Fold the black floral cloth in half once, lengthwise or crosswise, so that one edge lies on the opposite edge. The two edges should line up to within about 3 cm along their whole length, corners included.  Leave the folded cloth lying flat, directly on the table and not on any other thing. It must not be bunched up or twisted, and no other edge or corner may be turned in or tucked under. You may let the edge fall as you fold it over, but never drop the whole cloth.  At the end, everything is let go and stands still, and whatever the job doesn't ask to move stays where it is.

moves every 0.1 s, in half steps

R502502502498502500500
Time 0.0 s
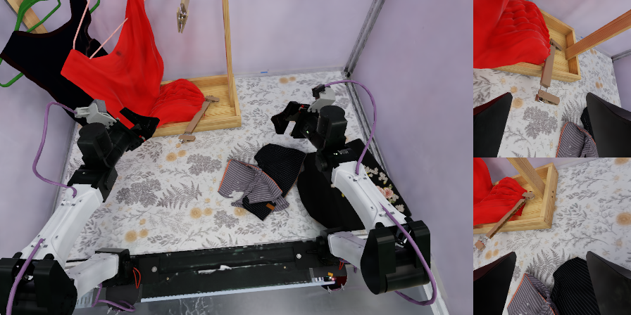C561 R532674378460529587586544525086 L429669372517527595577437504087

R509510509492508501500
R520520518480516504500
R533532531469526505500
R546536541459538506500
R564534548455550508500
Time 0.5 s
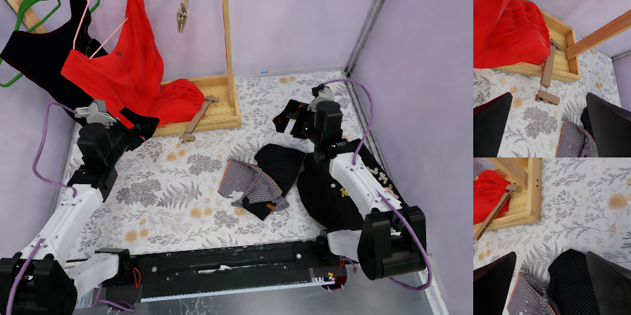C561 R535681381468544584587548509086 L429669372517527595577437504087

R578544546447562507500
R591558539441570504500
R600568528436576500500
R609572514434580496500
R615572499434584492500
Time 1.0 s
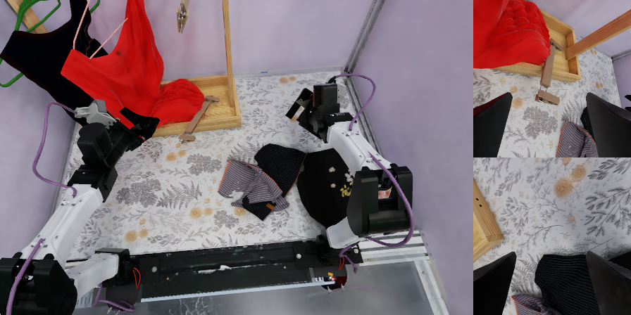C561 R550694390498573569580542458086 L429669372517527595577437504087

R620568483435586486500
R619562471438584480500
R618554461440580474500
R615542451445574469500
R610532444449568465500
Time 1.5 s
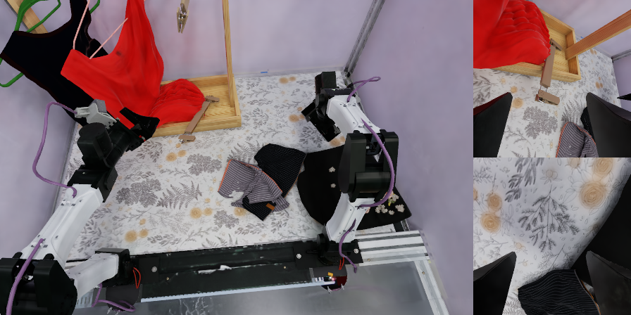C561 R568707389530590532555512417086 L429669372517527595577437504087

R602520443453560463500
R592510446459552464500
R581500450465542467500
R567494454471534471500
R552488463478524476500
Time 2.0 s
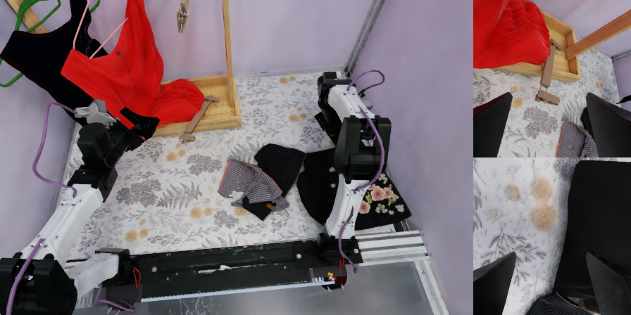C561 R580712385548588504532487406086 L429669372517527595577437504087

R537484471486516481500
R526484476489510485500
R522484482493508487500
R519484488495506489500
R519484490495506489500
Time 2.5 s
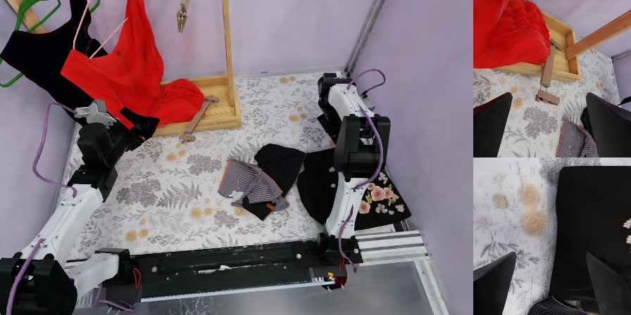C561 R582712383550586500528483405086 L429669372517527595577437504087

R519484492495504489500
R519484492495504489500
R517486492495504491500
R517486492495504491500
R517486492495504491500
R517486492495504491500
R517488492495504491500
R517488492495504491500
R517488492495504491500
R517488492495504491500
R517488492495504491500
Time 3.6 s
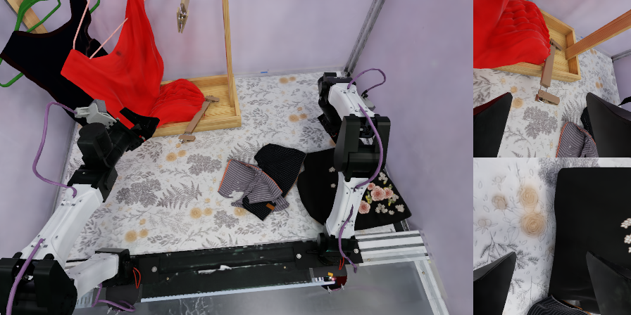C561 R583711383551586499527482405086 L429669372517527595577437504087

R517490492497504492500
R513492491497502494500
R509496495
R504496496
R502498498
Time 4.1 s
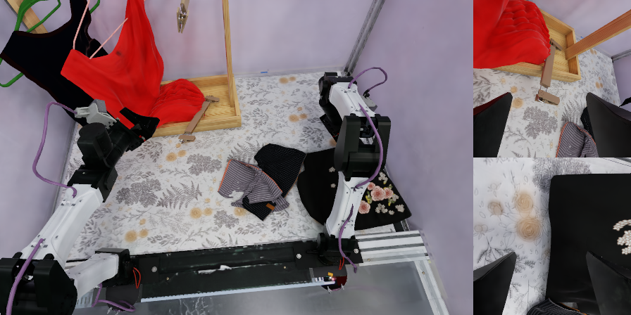C561 R584710382554584497526480405086 L429669372517527595577437504087

hold
hold
R497508486500502498460
R492518475500502498460
R491520473500502500461
R492522479502502500488
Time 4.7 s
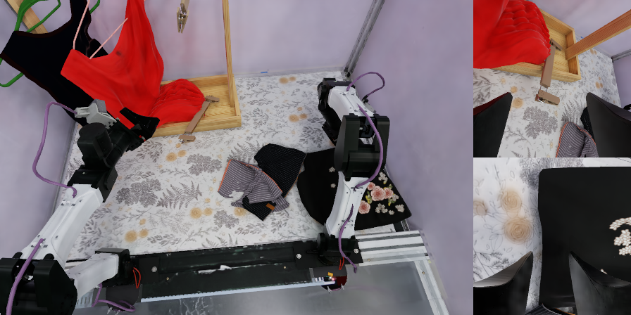C561 R584714378554584492524476406041 L429669372517527595577437504087

R494514497508502501492
R496512504510500501500
R494514503510500501500
R494510503508500501500
R492512501508500501500
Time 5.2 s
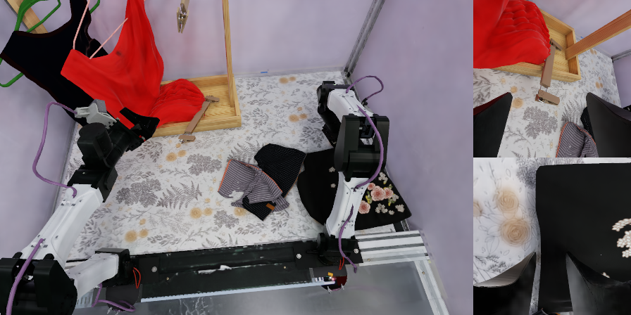C561 R584716378554584493524477406037 L429669372517527595577437504087

R494518501506500501500
R494524501506500501500
R494528501
R494526501506500501463
R492526501504500502463
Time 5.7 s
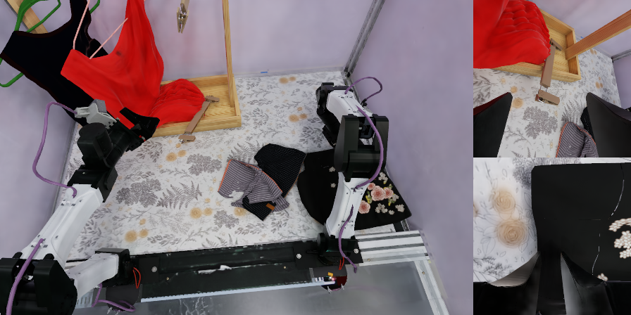C561 R584716378556583494524477406017 L429669372517527595577437504087

R489524509508500505476
R492524497502500504491
R492522495500500504491
R492520495500500504491
R492520495
R492520495
R492518495
R492520495
R492520495
R492518495
R492520495
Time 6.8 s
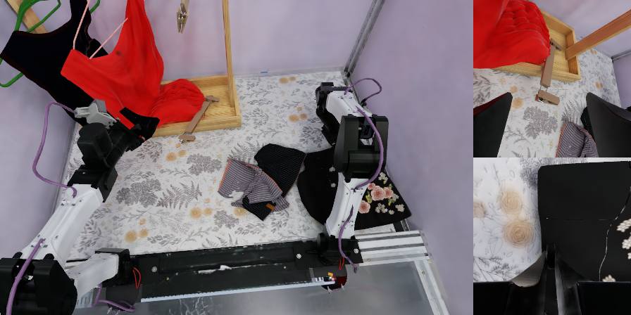C561 R584717378556583496523479405009 L429669372517527595577437504087

R492518495
R492518495
R492518495
R492518495
R492518495
R492518495
R492516495
R492514495
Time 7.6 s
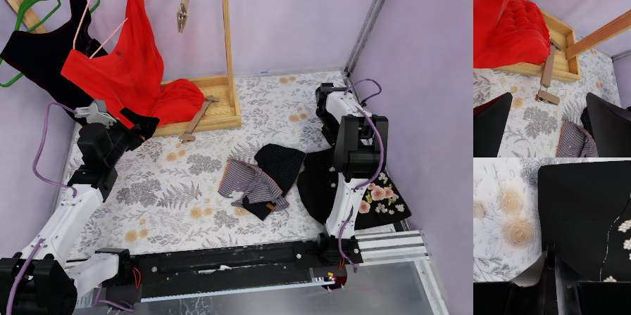C561 R584717378556583496523480405009 L429669372517527595577437505087

R492514495
R492514495
R492514495
R492514495
R492514495
R492514495
R492514495
R492514495
R493504493
R493494493501498506491
R495466487505498507491
R496438480509498507491
R501404468515498509491
R504374454519498510491
R509364431521496510491
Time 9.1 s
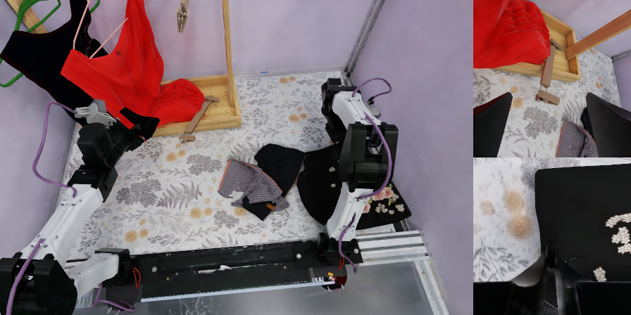C561 R585707376553585504522491403009 L429669372517527595577437505087

R514368413519494508491
R521386402520492506491
R524398398520492504491
R525418404520492504491
R525434408520492502492
